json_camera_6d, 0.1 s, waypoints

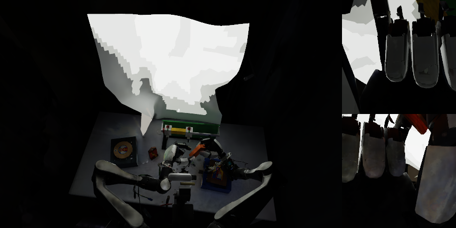R 152 182 1096, -57 -38 -73, 27 76 -59, 19, tips 44 94 67, 47 49 74, 26 76 7, 41 75 -8, 54 72 -21. L 106 209 1112, 93 -37 -3, -28 -76 59, 37, tips 45 -101 68, 44 -39 72, 25 -71 7, 30 -78 -18, 50 -69 -22. Camera 1288, -2 -56 -83
{"right": {"position": [0.152, 0.182, 1.096], "rotation": [-0.780, 0.533, 0.328, 0.269, 0.758, -0.594], "gripper": 0.019, "thumb": [0.044, 0.094, 0.067], "index": [0.047, 0.049, 0.074], "middle": [0.026, 0.076, 0.007], "ring": [0.041, 0.075, -0.008], "little": [0.054, 0.072, -0.021]}, "left": {"position": [0.106, 0.209, 1.112], "rotation": [0.238, 0.542, 0.806, -0.280, -0.756, 0.591], "gripper": 0.037, "thumb": [0.045, -0.101, 0.068], "index": [0.044, -0.039, 0.072], "middle": [0.025, -0.071, 0.007], "ring": [0.030, -0.078, -0.018], "little": [0.050, -0.069, -0.022]}}

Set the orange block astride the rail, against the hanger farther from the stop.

{"right": {"position": [0.152, 0.182, 1.096], "rotation": [-0.774, 0.539, 0.331, 0.275, 0.758, -0.592], "gripper": 0.000, "thumb": [0.044, 0.094, 0.067], "index": [0.047, 0.049, 0.074], "middle": [0.026, 0.076, 0.007], "ring": [0.041, 0.075, -0.008], "little": [0.054, 0.072, -0.021]}, "left": {"position": [0.115, 0.210, 1.118], "rotation": [0.234, 0.543, 0.806, -0.279, -0.757, 0.591], "gripper": 0.034, "thumb": [0.045, -0.102, 0.069], "index": [0.044, -0.038, 0.072], "middle": [0.025, -0.071, 0.007], "ring": [0.030, -0.078, -0.018], "little": [0.050, -0.069, -0.022]}}
